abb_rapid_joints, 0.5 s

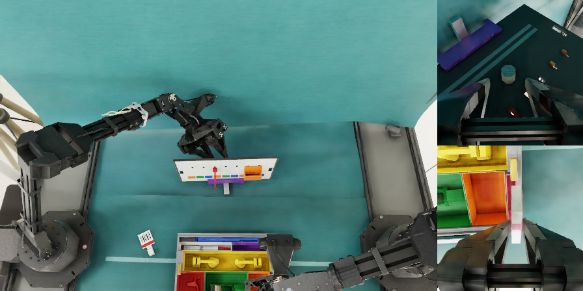R joints 18 9 17 -2 68 110, -104 -126 110, 7 -6 -100, -2 -100 6, 11. L joints 47 28 0 -56 67 -6, 240 21 124, -46 -63 -63, 0 -71 70, 41. Camera -147 -4 1031, 42 3 -91, 2 -100 -2
T_ROB_R: MoveAbsJ [18.4,9.0,17.3,-2.2,68.5,109.5], vmax, fine, tool0;
T_ROB_R: g_MoveTo 11.3;
T_ROB_L: MoveAbsJ [46.8,28.3,-0.4,-56.2,67.4,-6.0], vmax, fine, tool0;
T_ROB_L: g_MoveTo 41.0;

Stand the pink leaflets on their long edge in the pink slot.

T_ROB_R: MoveAbsJ [18.1,9.5,18.0,-2.0,67.2,109.7], vmax, fine, tool0;
T_ROB_R: g_MoveTo 0.1;
T_ROB_L: g_MoveTo 40.2;
